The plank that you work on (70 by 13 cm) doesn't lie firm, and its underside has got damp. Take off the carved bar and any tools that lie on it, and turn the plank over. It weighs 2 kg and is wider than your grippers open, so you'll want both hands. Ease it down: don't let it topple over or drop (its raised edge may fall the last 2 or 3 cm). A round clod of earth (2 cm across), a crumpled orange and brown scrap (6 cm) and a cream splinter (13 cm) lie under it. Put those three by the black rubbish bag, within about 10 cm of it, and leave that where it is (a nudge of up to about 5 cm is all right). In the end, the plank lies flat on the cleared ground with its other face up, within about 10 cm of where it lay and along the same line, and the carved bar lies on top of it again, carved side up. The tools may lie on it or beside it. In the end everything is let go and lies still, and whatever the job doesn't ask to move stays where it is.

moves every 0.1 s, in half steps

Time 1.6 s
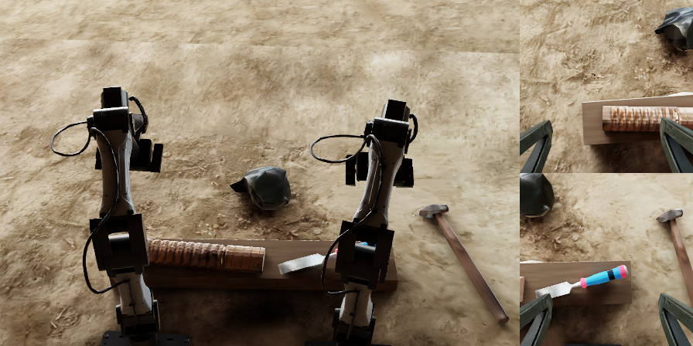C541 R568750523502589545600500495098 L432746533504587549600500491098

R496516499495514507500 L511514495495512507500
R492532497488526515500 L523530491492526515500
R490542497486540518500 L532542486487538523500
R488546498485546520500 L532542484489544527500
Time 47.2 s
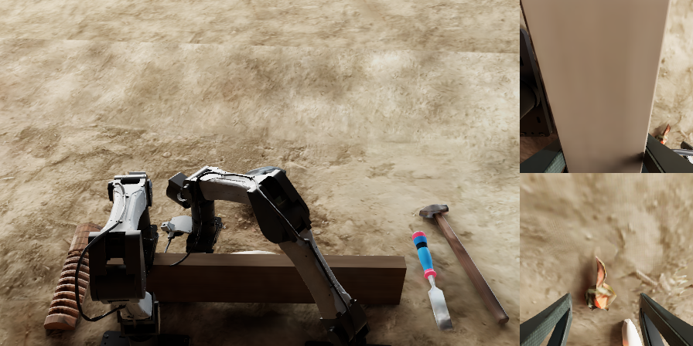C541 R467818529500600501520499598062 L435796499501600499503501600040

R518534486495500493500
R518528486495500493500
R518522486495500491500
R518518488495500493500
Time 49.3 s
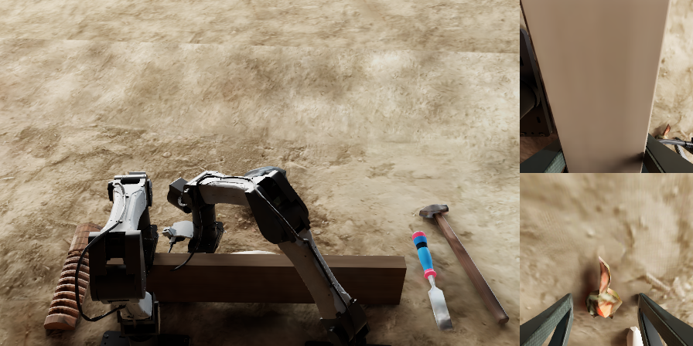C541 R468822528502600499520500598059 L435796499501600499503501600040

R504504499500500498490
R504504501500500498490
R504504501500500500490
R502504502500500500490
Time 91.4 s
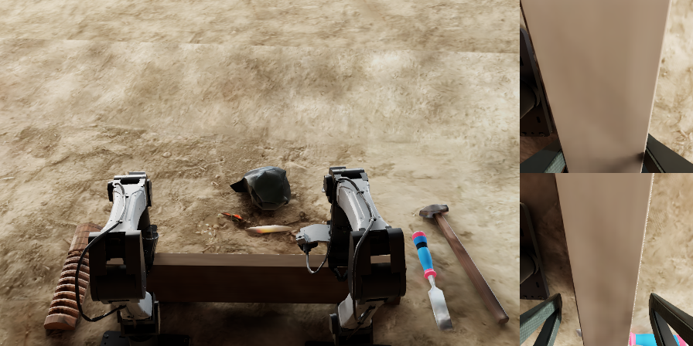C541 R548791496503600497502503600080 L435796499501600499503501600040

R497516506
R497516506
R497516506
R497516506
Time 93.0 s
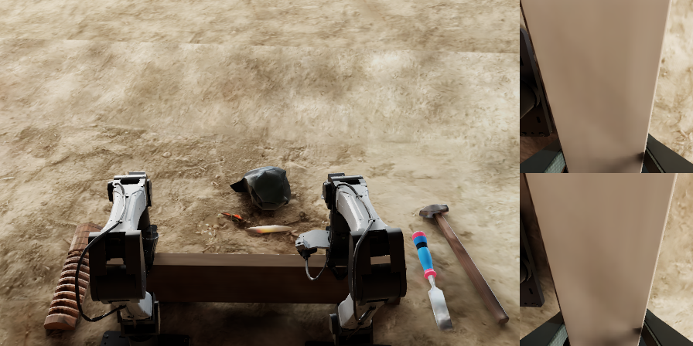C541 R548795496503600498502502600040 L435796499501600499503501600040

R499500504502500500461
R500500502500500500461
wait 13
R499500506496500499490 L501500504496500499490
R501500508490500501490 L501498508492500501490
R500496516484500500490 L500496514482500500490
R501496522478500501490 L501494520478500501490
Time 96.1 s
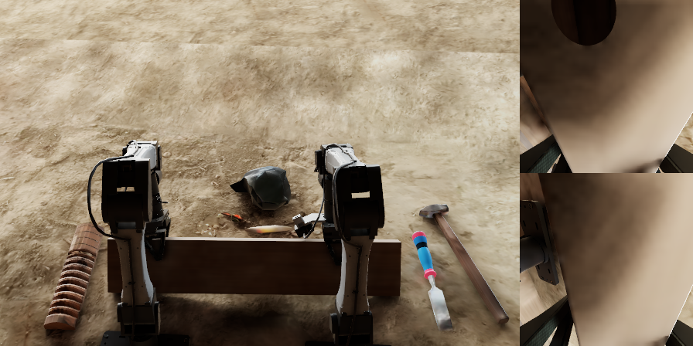C541 R548799509505589455502545589060 L442798513518587454502546589056

R500508516487502506507 L444512509486520532510
R500508514487502506505 L444516511484520534500
R500510514487502506507 L443522507482520534507
R500510512487502506505 L443524503478520533505
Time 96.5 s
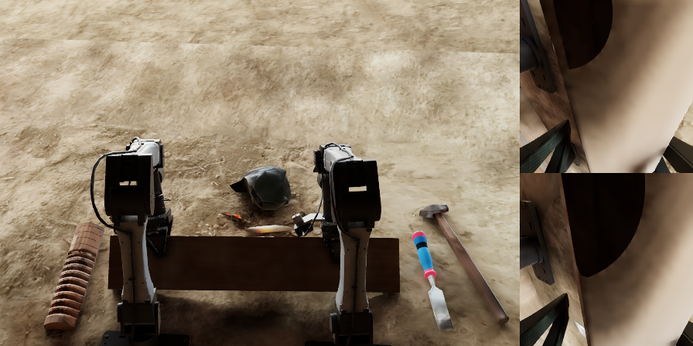C541 R548803513505587450503550587069 L443801517517586451503549587066

R499510510487502506508 L444526499478518533507
R499510508487502506506 L442526497478518533505
R501512506487500506509 L442528493478518531509
R502512502485500506507 L443528491478518531507
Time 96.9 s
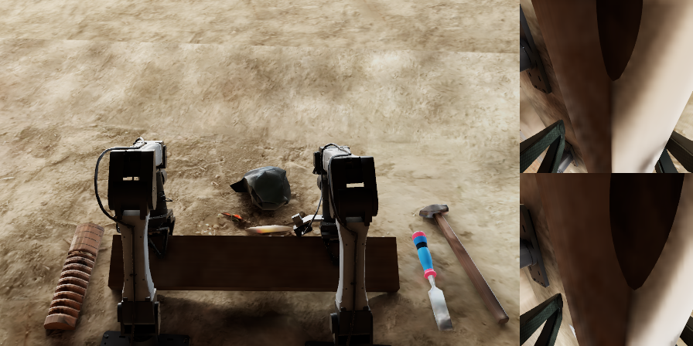C541 R548807516503585447503553585079 L443805520517584448504553585076

R502512500485500506511 L443528489476520531509
R502510498485500504508 L443526489476520531506
R504510497485500504509 L443522489478520531508
R504508497483500504505 L443516487480520530506
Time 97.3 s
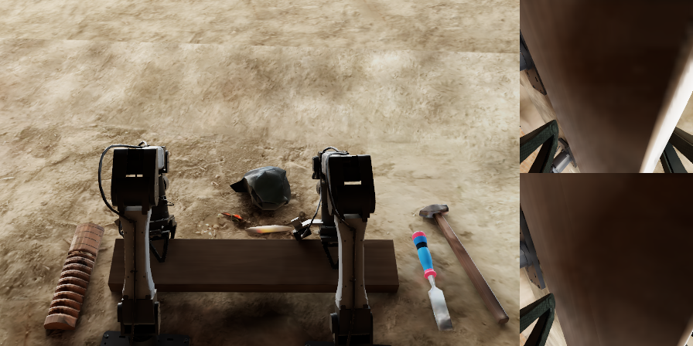C541 R548813517503581442503558581094 L443811521517579441503559581089

R504498499487500504506 L443506489486522530511
R506488501494500503500 L443494491492522529508
R505484507 L442490499496522530500
R504486515502500502500 L440492509498522530500
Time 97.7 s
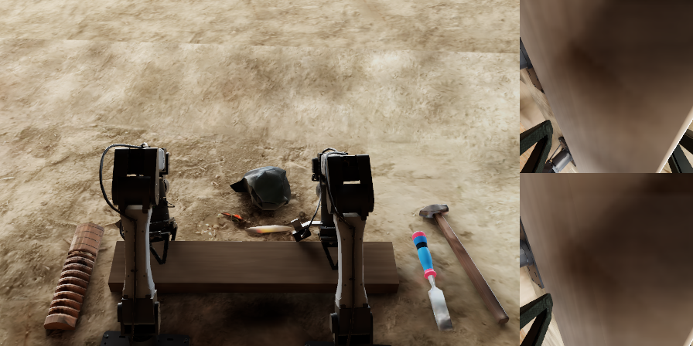C541 R548814518503580440502560580098 L443811521517578440503561579098

R505486521 L441494517500522530500
R505488523504500502500 L441496519500524530500
R506488529506500503500 L439502520500524532500
R506490531508500503500 L439504520498524532500
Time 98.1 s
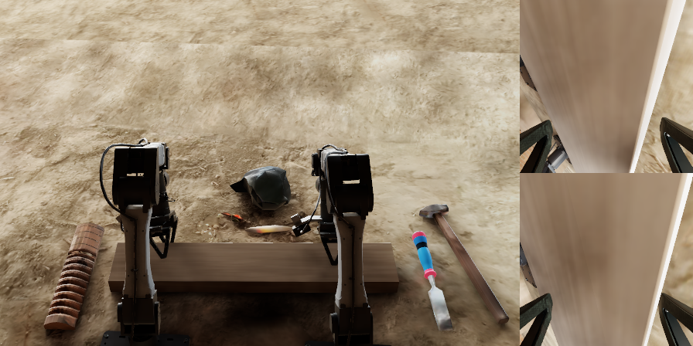C541 R547813522502582443502557582098 L443811526518581444503557582098

R508494531506500503500 L440504525500522532500
R508496531504500502500 L440506527502522533500
R509476523514500502500 L439484517514522534500
R508454513522500501500 L438464508524520533500
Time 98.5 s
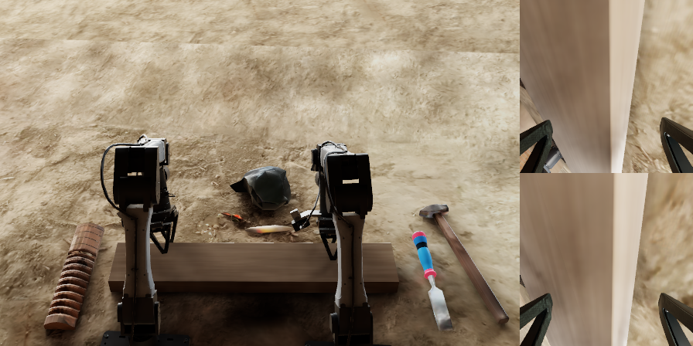C541 R547814527502585448502552585098 L443810531518584449503552585098

R509430509532500500500 L439442506536518535500
R510408503540500501500 L440424498542516536500
R509428495528500502500 L438448492528516536500
R510458487510500499500 L439476488510514535500
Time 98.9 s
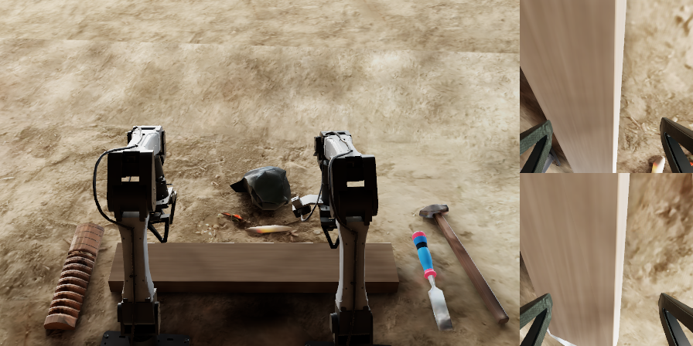C541 R547803531502594465501535594098 L444800533518593468502532595098

R508486483 L439502486497514538500
R508494483 L439508486493514537500
R508494483 L437508486493514537500
R508494483 L437508486495514538500
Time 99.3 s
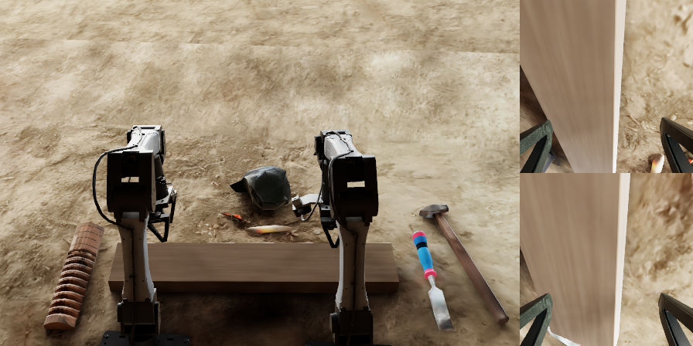C541 R547803530502594466501534594098 L444799533519593469502531595098

R506494485 L439508486495512538500
R505492489 L441506488495512536500
R505492495 L444502495498512534500
R502492498 L450502496498510530500
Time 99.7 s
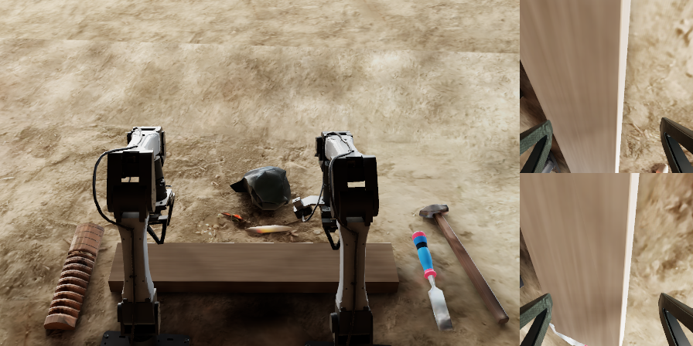C541 R548803529502593464502536593098 L442800532514594467503533595098

R502494500 L456500496499510526500
R500496500 L462500497497508522500
L470500498498506518500
L476500501500506514500
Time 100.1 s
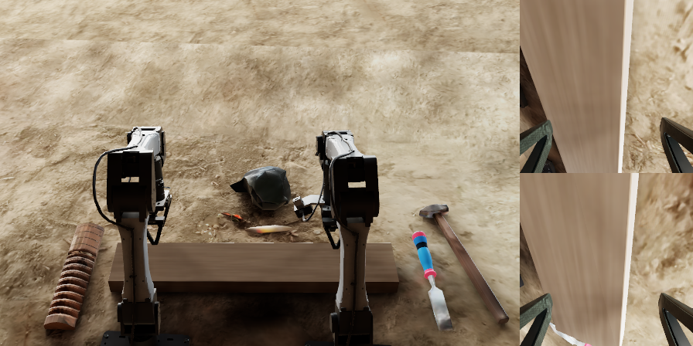C541 R548802529502593465502535594098 L438800531506594466503534594098

L484500502501504510500
L490500503501502506500
L496500501
hold
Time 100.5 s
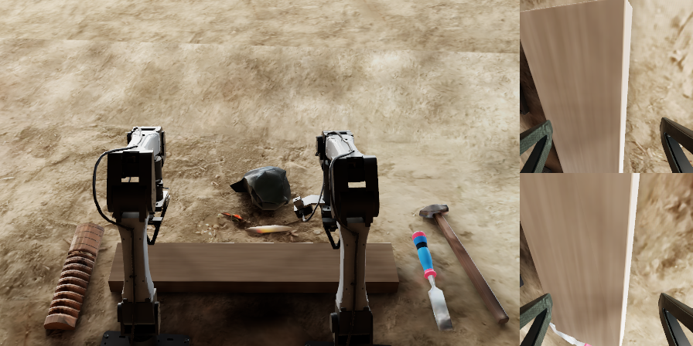C541 R548802529502593464502536593098 L436800531501594466503534594098

hold
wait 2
R502480498512500502500 L486498496503514494500
R503460494524500501500 L471496490507528489500
R504438497536500501500 L458494485510540485500
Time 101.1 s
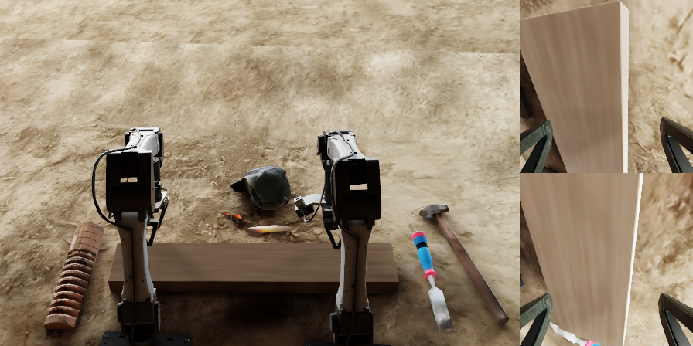C541 R548800527502595468502532595098 L435801531502594466507534594098

R504428497542498499500 L448488481512546483500
R507430495542498499500 L448488483514552484500
R509434495540498499500 L448490481514556486500
R509436495538500499500 L448492479514558486500
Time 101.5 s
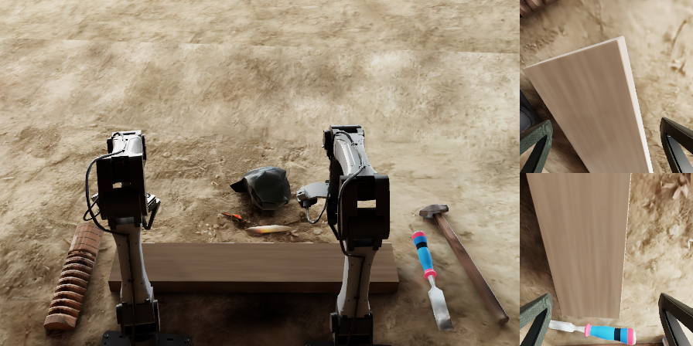C541 R549785525502600496501504600098 L426799528503596472532526591098

R506438497536500499500 L448494479514558488500
R506448499530500500500 L448496481512558487500
R504458501526500499500 L450496482512560487500
R503480504514500500500 L448498481511560489500
